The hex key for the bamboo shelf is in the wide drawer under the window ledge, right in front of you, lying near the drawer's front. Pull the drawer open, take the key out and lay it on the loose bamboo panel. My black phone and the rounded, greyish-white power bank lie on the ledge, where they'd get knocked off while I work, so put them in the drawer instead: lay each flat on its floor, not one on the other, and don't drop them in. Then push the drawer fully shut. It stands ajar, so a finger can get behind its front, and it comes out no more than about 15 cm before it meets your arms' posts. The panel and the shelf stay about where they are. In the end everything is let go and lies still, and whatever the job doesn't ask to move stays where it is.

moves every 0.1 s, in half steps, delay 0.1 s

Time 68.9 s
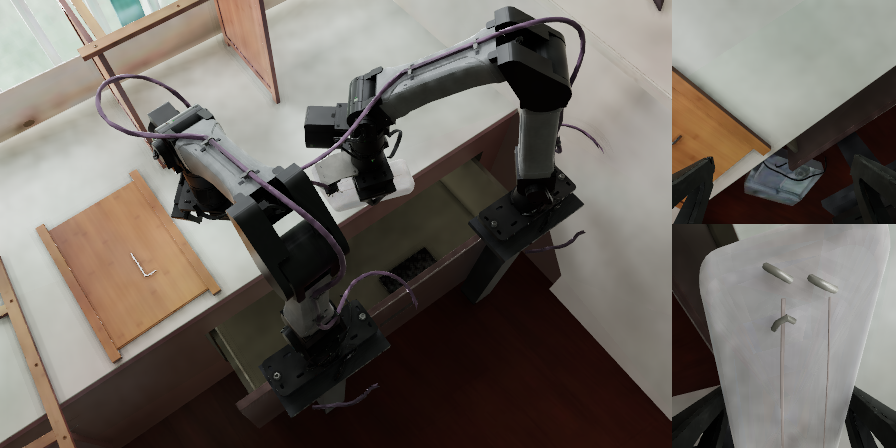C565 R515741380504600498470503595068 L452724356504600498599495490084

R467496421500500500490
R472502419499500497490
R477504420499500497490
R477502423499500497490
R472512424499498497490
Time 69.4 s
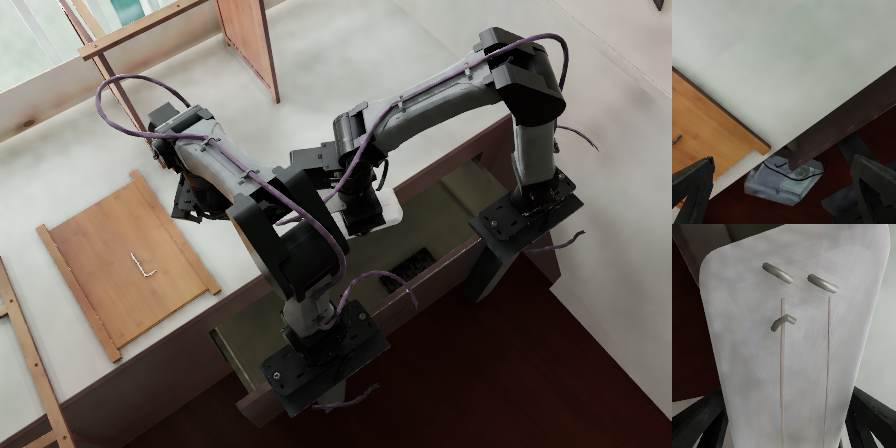C565 R509740363502600498465503594068 L452724356504600498599495490084

R469520424499496497490
R469528429501496498490
R468548445501496498490
R463562461501496498490
R459572472500496500490
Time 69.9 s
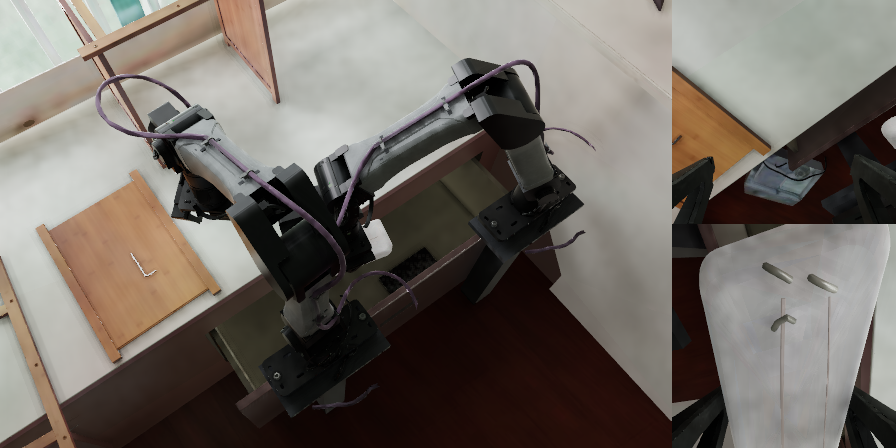C565 R504745348504600498460503591068 L452724356504600498599495490084

R462582481501490503490
R469584486499482506490
R477584488497476508490
R484590492499474506490
R495598497499474502490
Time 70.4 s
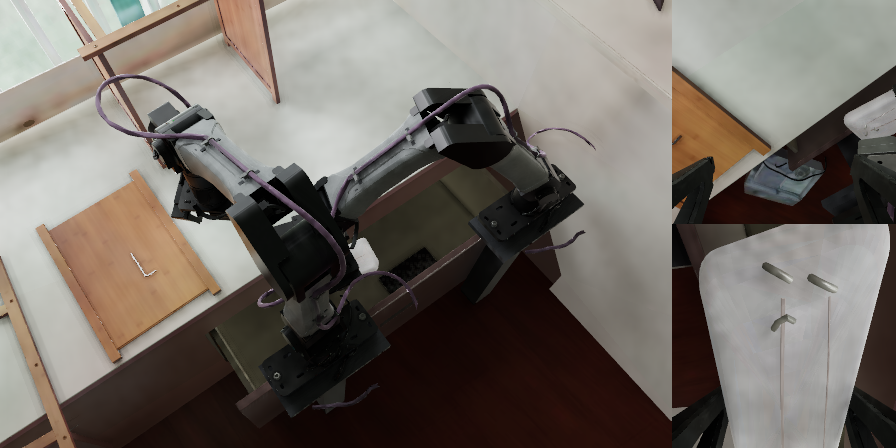C565 R499761345504600498453504588068 L452724356504600498599495490084

R499602497499474502490
R502602497499480502490
R500600496501488503490
R497598493500492504490
R498600496500494504490
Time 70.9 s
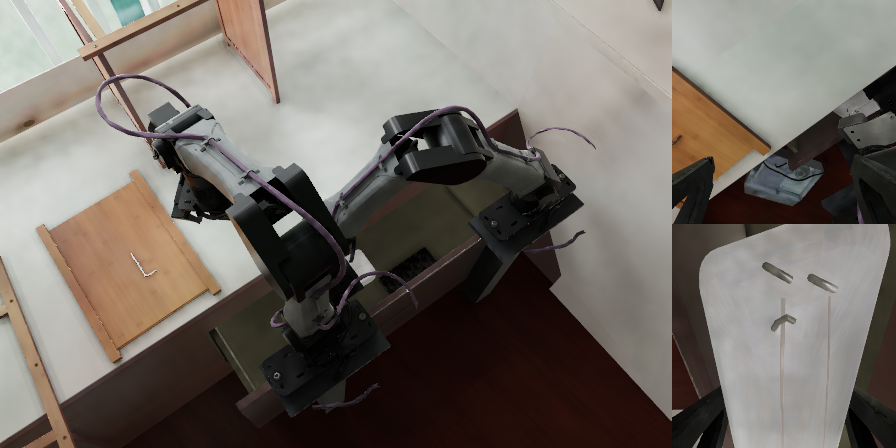C565 R499779345505600498444504583068 L452724356504600498599495490084

R501602498
R503600499
R503600499
R499598497
R493594496
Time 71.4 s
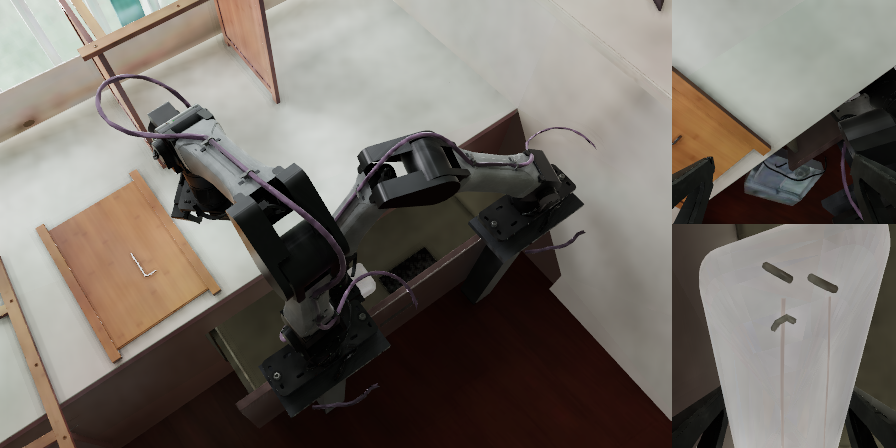C565 R501798345506600499444505582068 L452724356504600498599495490084

R490592494499498506490
R490592494499498506490
R491592495
R496596495
R500596496
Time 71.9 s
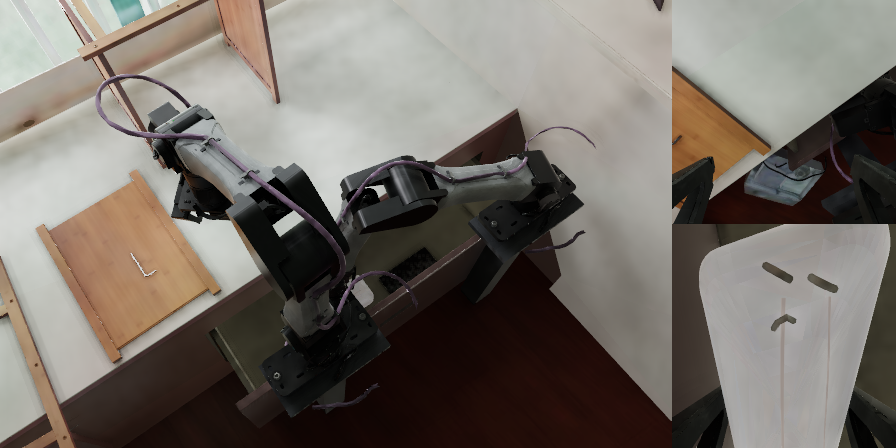C565 R500815345505600498443504582068 L452724356504600498599495490084

R502596497
R504590498
R504578498
R506566499
R506554499
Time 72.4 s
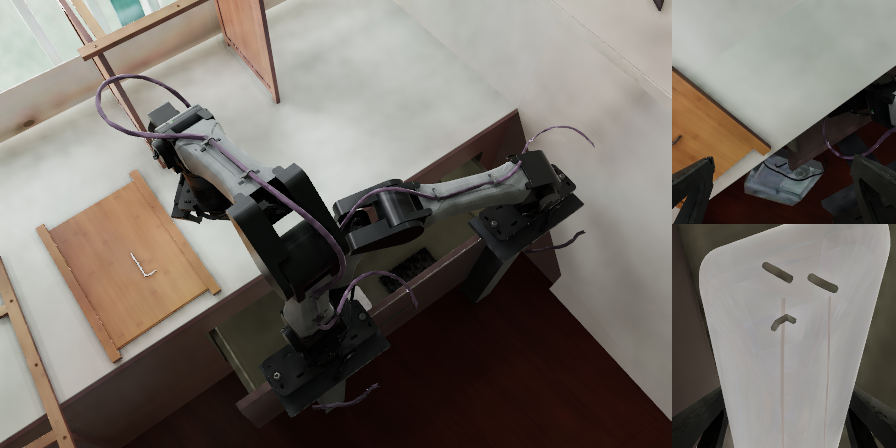C565 R500832344504600498443504582068 L452724356504600498599495490084

R504546500
R506540501
R509534501
R511532502
R511532502
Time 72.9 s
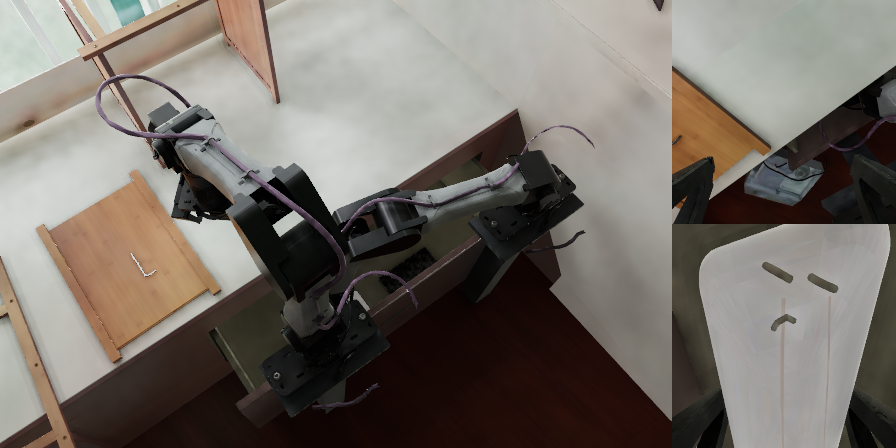C565 R500839344503600498443504582068 L452724356504600498599495490084

R512532503
R513532501
R515528502
R515522502
R514516504
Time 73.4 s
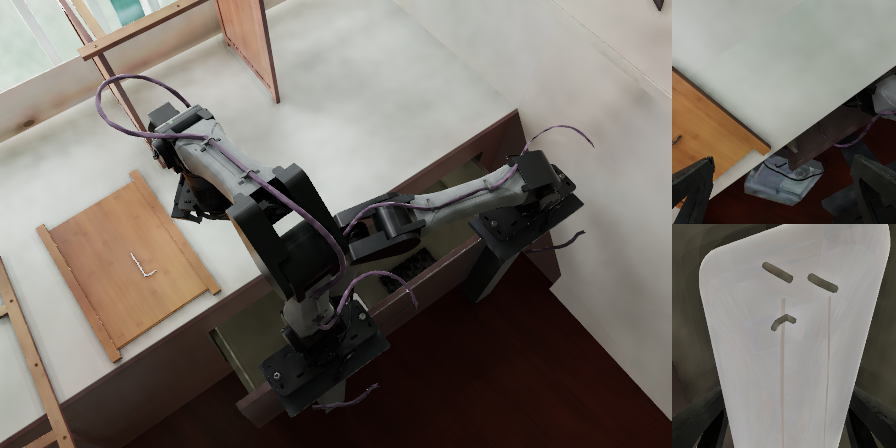C565 R499842344503600498443504582068 L452724356504600498599495490084

R512514503
R512514503
R512512503
R514512504
R511508505
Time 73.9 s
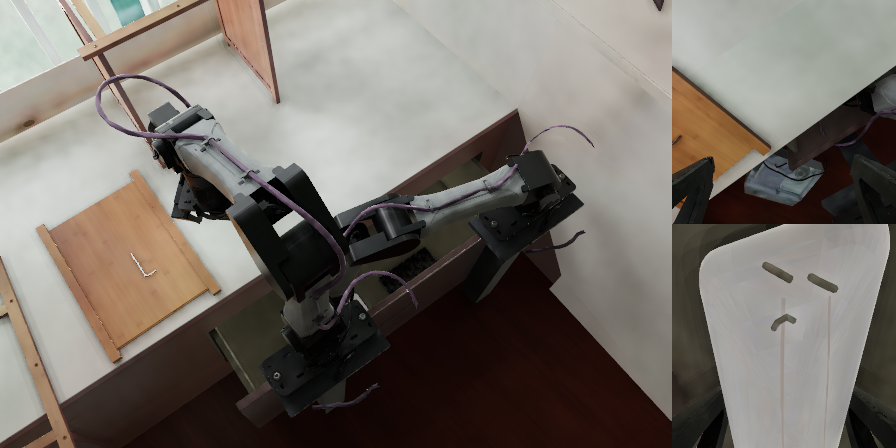C565 R500843344503600498443504582068 L452724356504600498599495490084

R510508504
R510508504
R510508504
R510508504
R511508502
R510508504
R511508505
R512506503
R512506503
R511506505501500498518
R511506505501500498518
R510504504502500497513
R499494502
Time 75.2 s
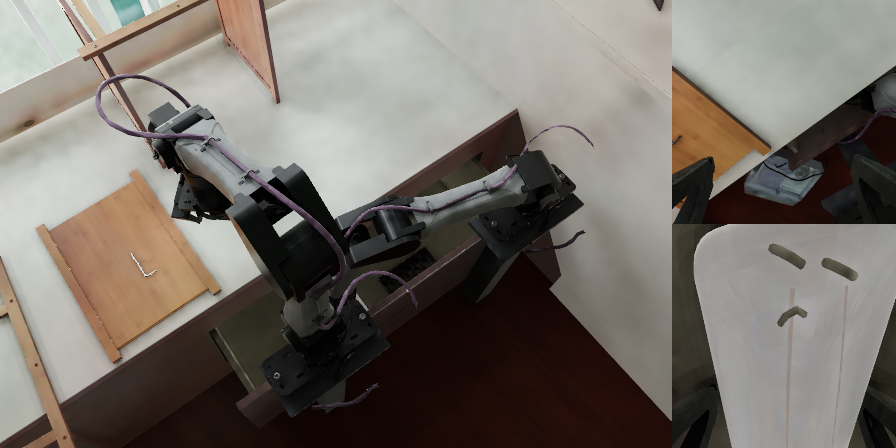C565 R501845344503600498442503582084 L452724356504600498599495490084

R499494502
R499494502
R499480502
R499464502
R499438502
R491410499
R477386500
R470370495493500507500
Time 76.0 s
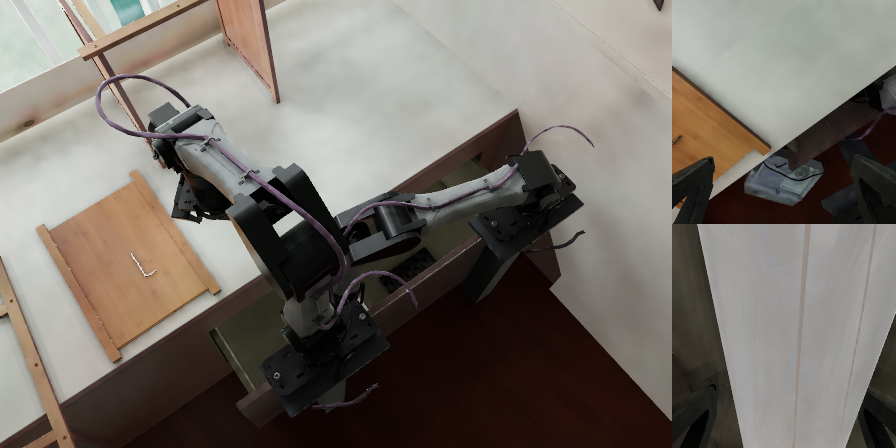C565 R507841347507600502442503582084 L452724356504600498599495490084

R487364506490500508500
R501364517489500510500
R514366527489500510500
R515370528489500510500
R514372527489498510500
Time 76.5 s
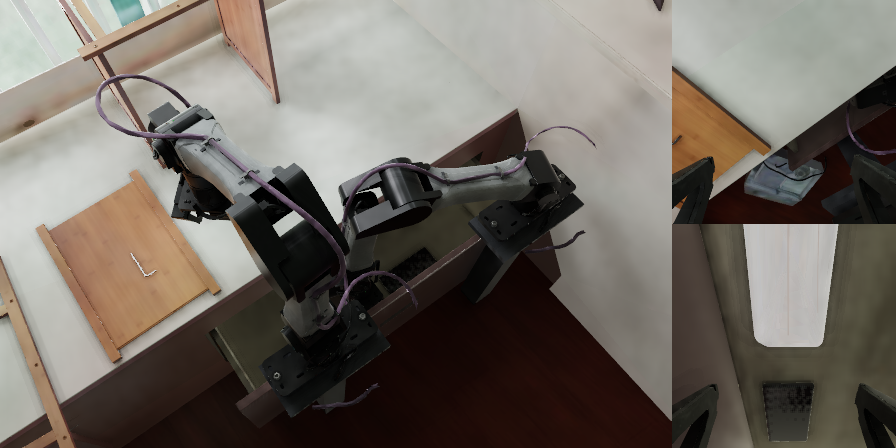C565 R516821354508600503443502582084 L452724356504600498599495490084

R515374528491498511500
R525376520494498513479
R537380513496498514479
R544386508501498517465
R539388505504498521476
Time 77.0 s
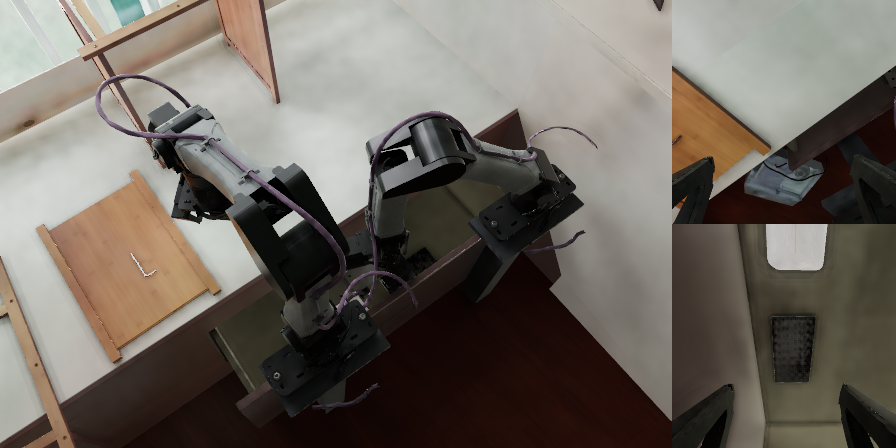C565 R531800361509600503443503582059 L452724356504600498599495490084

R536390503506498525464
R536392506508502526476
R533410492509504524478
R534428476510504522490
R525450471508506517495
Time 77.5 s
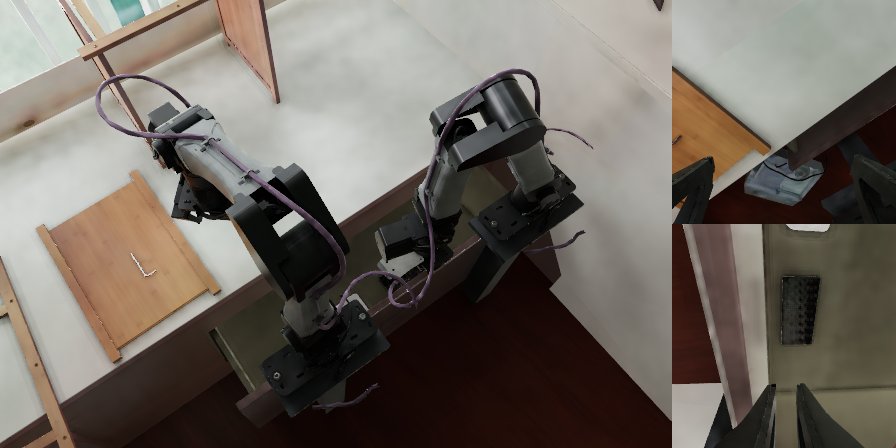C565 R545783361501600507440495579009 L452724356504600498599495490084

R527468460508510514500
R526480450508512514500
R521486447505512515500
R512506458505514515500
R504524474506516513500
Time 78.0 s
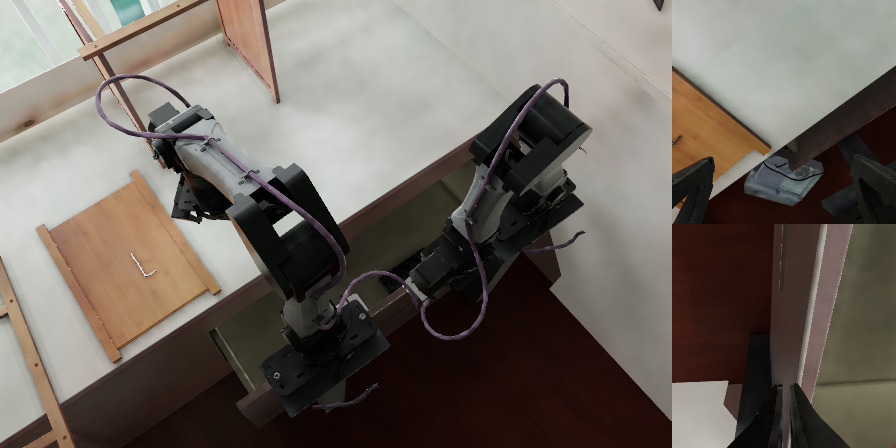C565 R554780351496599512437488576004 L452724356504600498599495490084

R493522484504514512500
R478522479499512516500
R462520474495510520500
R462524474496506518500
R464520478497504517500
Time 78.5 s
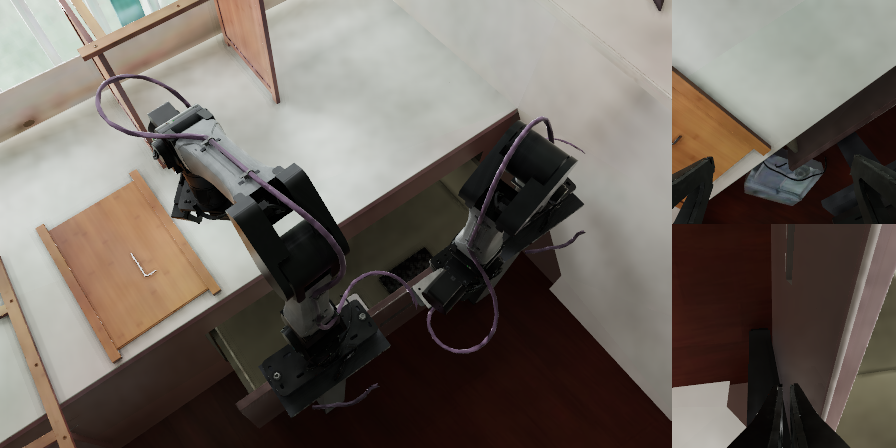C565 R559787352497598519440483578004 L452724356504600498599495490084

R464514475495504516500
R464508475494504517500
R467508477495504516500
R469506481496502514500
R471508482496502514500
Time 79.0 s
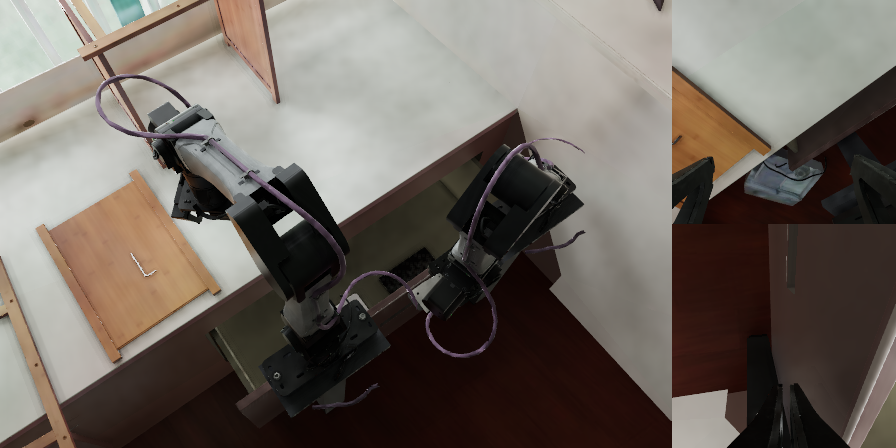C565 R558792351494598520441481579004 L452724356504600498599495490084

R471504482496502514500
R472498480495502511500
R470492479495502511500
R469490481495502511500
R473490483495502511500
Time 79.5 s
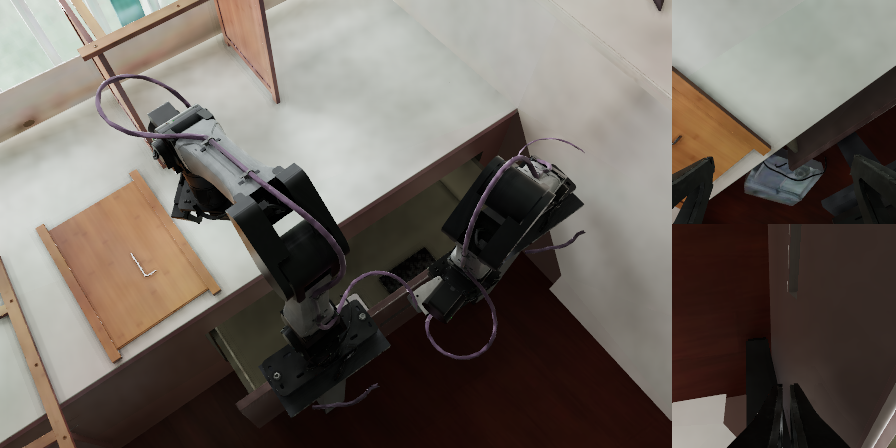C565 R558795351493598520441480578004 L452724356504600498599495490084

R475490487496502510500
R478490486496502510500
R480490487496502507500
R484490488496502507500
R489492491
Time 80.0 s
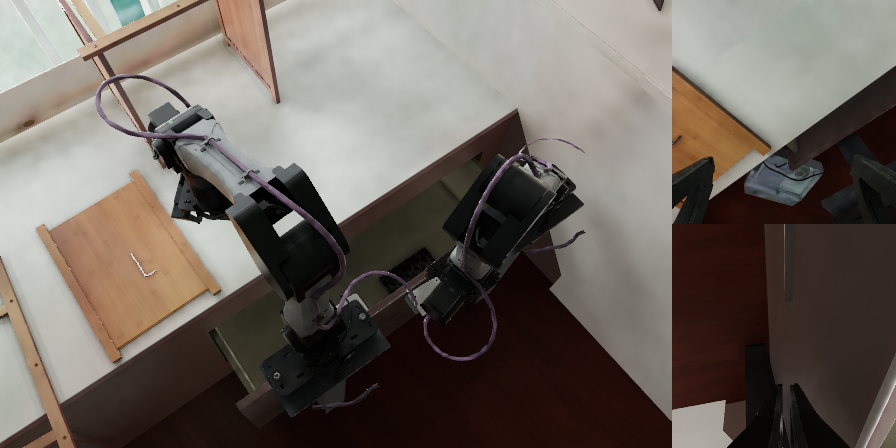C565 R555794350490598519442478579004 L452724356504600498599495490084

R497496498
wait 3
R496502510503500499500
R488502519505500503500
R478502536510500506500
R468502551515498509500
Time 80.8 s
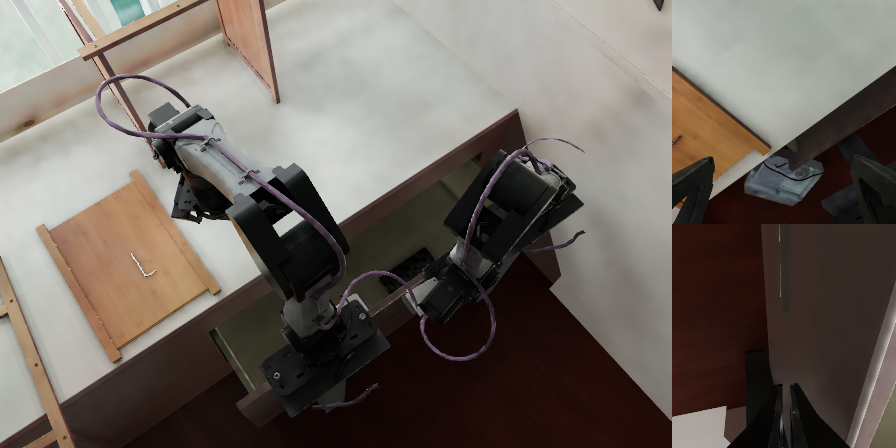C565 R553793349487597519444477580004 L452724356504600498599495490084

R459504566521496511500
R457506577526494511500
R448506595533496516500
R441502607538496521500
R438498615545494526500
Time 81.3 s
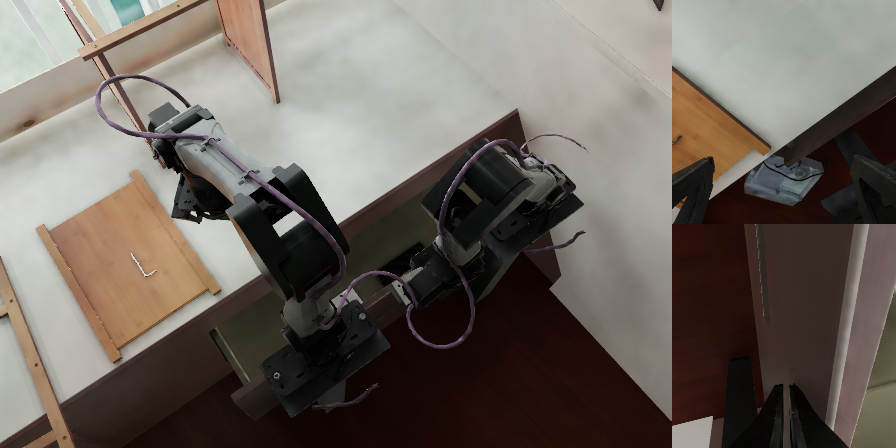C565 R546794357484596522446473580003 L452724356504600498599495490084

R437496617548494525500
R440496613547494522500
R446494603544494520500
R460494581537494516500
R467494569534494514500
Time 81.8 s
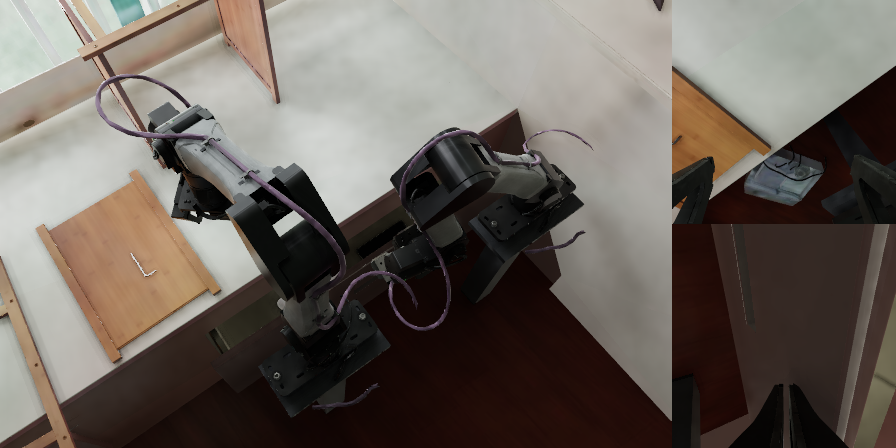C565 R535795373472588538451453573003 L452724356504600498599495490084

R470496557527496510500
R474498545521496508500
R478498543519498507500
R484498542519498507500
R483498539519500507500
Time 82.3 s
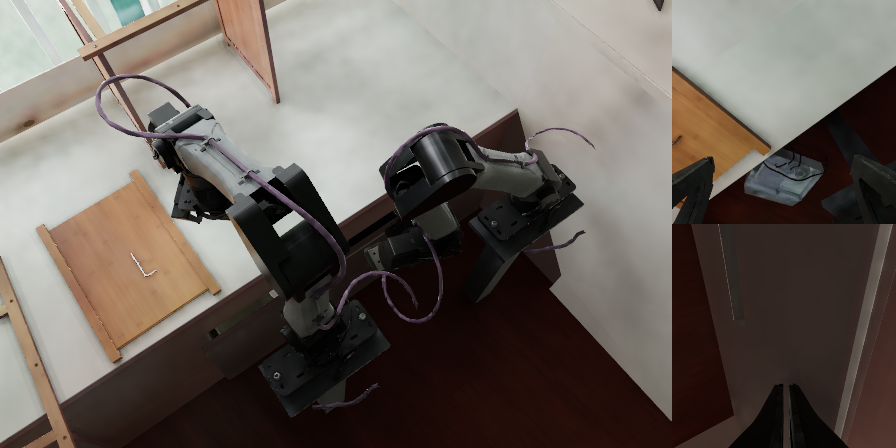C565 R531794380467583546452444567003 L452724356504600498599495490084

R487498532517500506500
R487498532516500505500
R489498533516500505500
R486498534516502505500
R485498535516502508500
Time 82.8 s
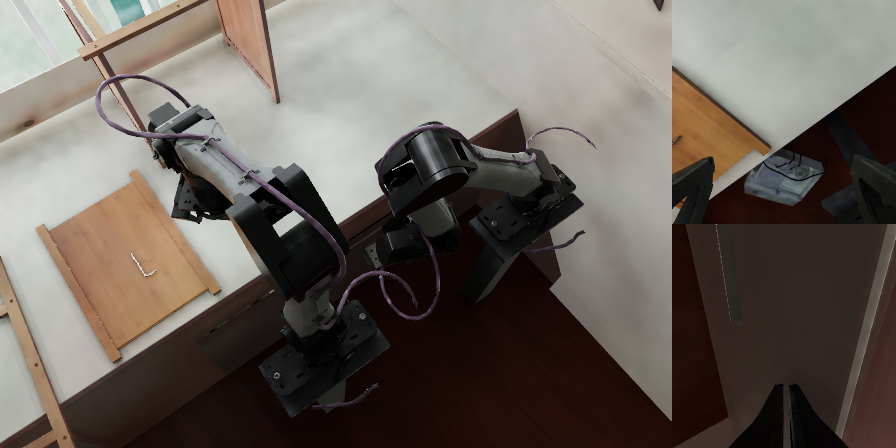C565 R529794383465581548452441565003 L452724356504600498599495490084

R491498530516502505500
R493498526514502504500
R495496523512504503500
R495496523511504505500
R495496523511504505500
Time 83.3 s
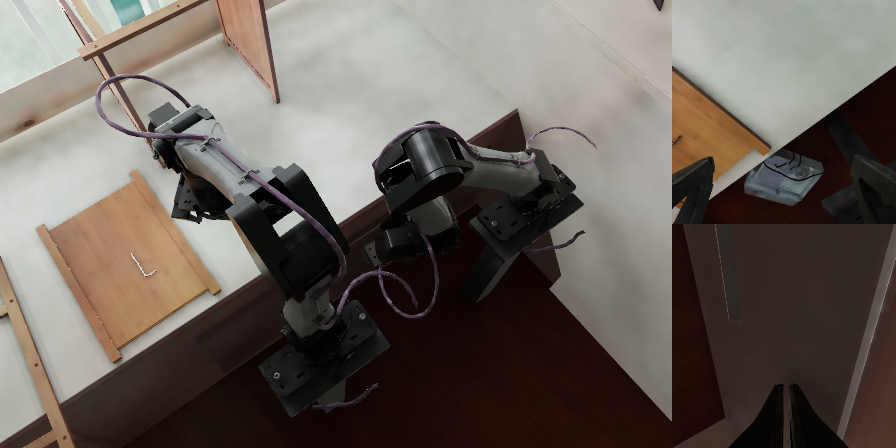C565 R529794384465580549451440563003 L452724356504600498599495490084

R495496523511504505500
R495496523511504505500
R495496523511504505500
R495496523511506505500
R495496523511506505500
R495496523510506506500
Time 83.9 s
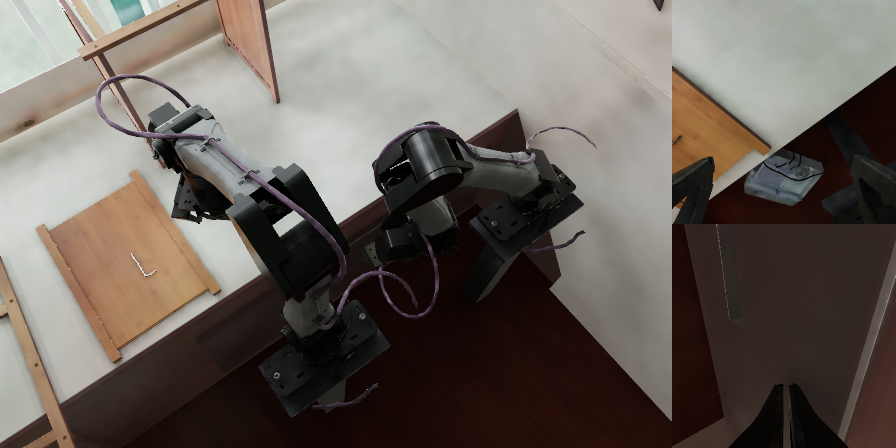C565 R529795384465580549451440563003 L452724356504600498599495490084

R494496522510506506500
R495496523510506506500
R494494522510506506500
R494494522510506506500
R510482499504506500514
R526470476498506496514
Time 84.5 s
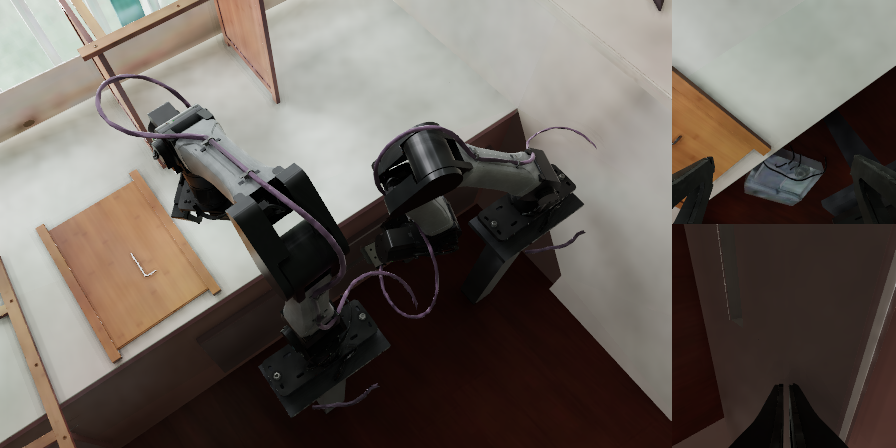C565 R529795384465580549450440563006 L452724356504600498599495490084

R537458459494506494509
R539428444483506489535
R555416433473502479534
R567404440468502468540
R577402444466502460539
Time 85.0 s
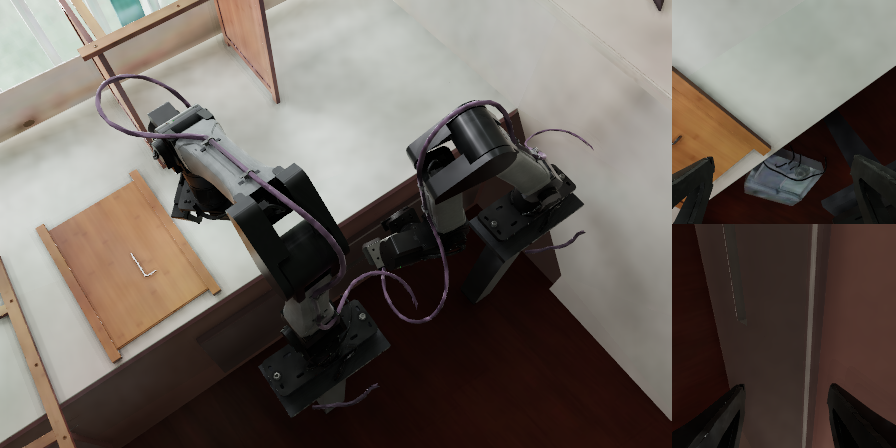C565 R529780377463581545454442567056 L452724356504600498599495490084

R577444463474500458529
R576486476485498460510
R569518486492496464500
R555522487492496471500
R539516482491496480500
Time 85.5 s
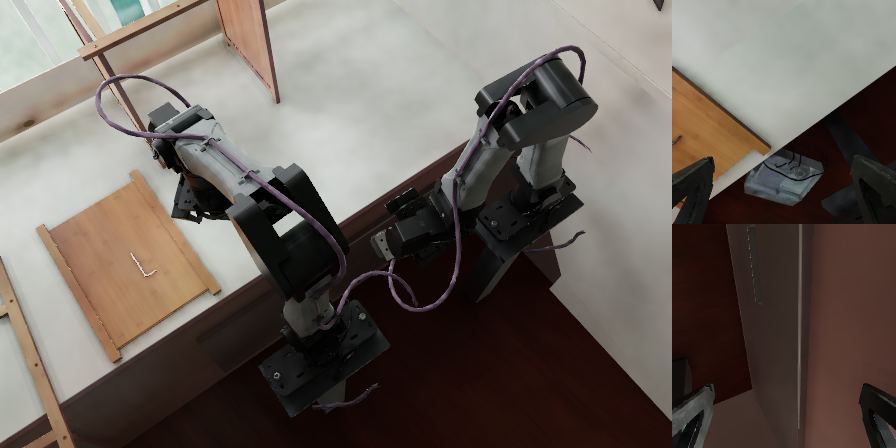C565 R534769373472588538450453573089 L452724356504600498599495490084

R533516481492496483500
R527512484491498488500
R516510489494498491500
R508504495495500497500
R502502497
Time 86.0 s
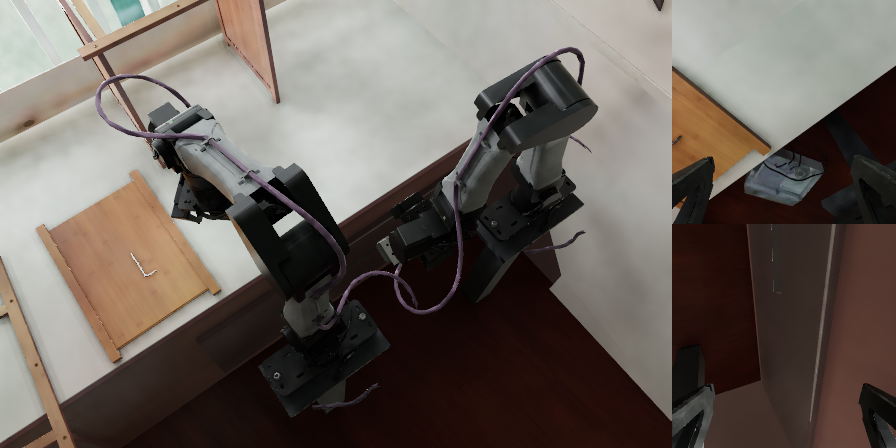C565 R538771371478591534446459574089 L452724356504600498599495490084

hold
hold
hold
hold
hold
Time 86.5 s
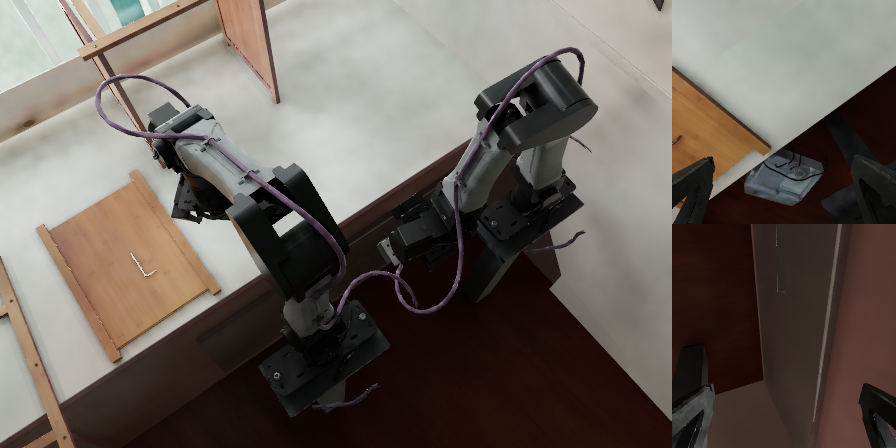C565 R539771371479592533446461575089 L452724356504600498599495490084

hold
hold
hold
hold
hold
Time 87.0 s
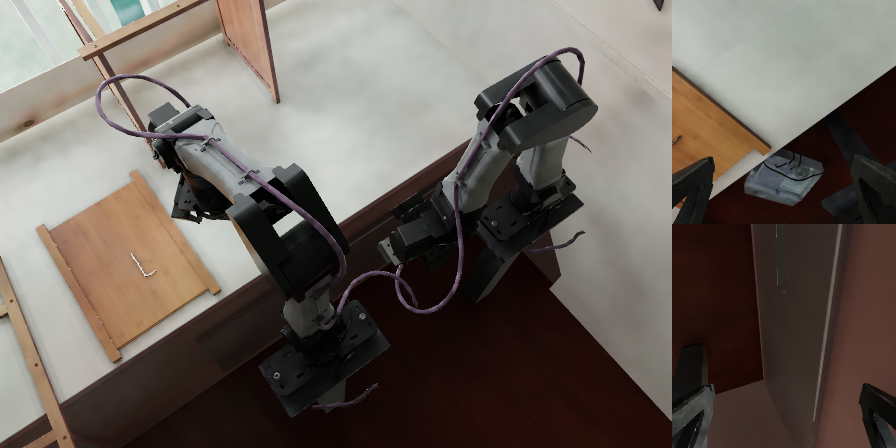C565 R539771371479592533446461574089 L452724356504600498599495490084

hold
hold
hold
hold
hold
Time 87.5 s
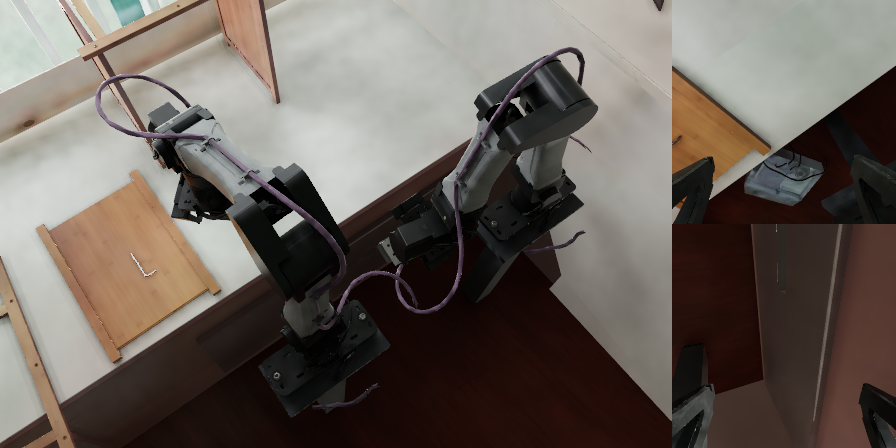C565 R539771371479592533446461574089 L452724356504600498599495490084

hold
hold
hold
hold
hold
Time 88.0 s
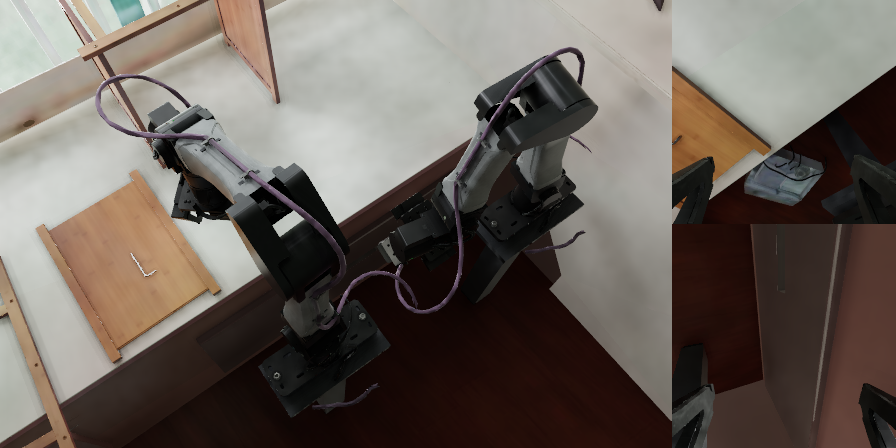C565 R539771371479592533446461574089 L452724356504600498599495490084

done
